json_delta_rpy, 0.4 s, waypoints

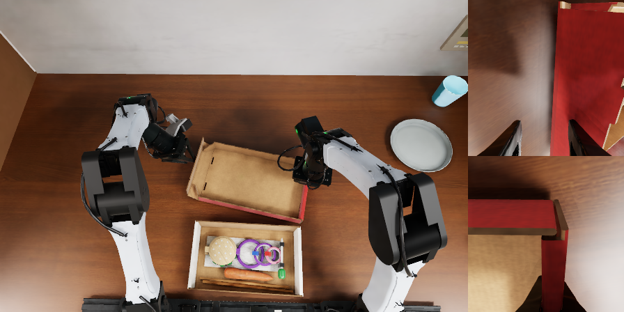R 353 -142 26, 1 -1 -100, -22 -98 0, 9. L 409 206 52, -13 -57 -81, -15 -80 59, 33. Camera 42 55 868, 42 2 -91, 2 -100 -1

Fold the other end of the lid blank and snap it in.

{"right": {"position": {"x": 0.6, "y": 1.8, "z": -0.2}, "rotation": {"roll": 0.3, "pitch": -0.3, "yaw": -0.2}, "grip": 0.01}, "left": {"position": {"x": -4.7, "y": -14.6, "z": 1.4}, "rotation": {"roll": -2.1, "pitch": 0.8, "yaw": -0.1}, "grip": 0.36}}
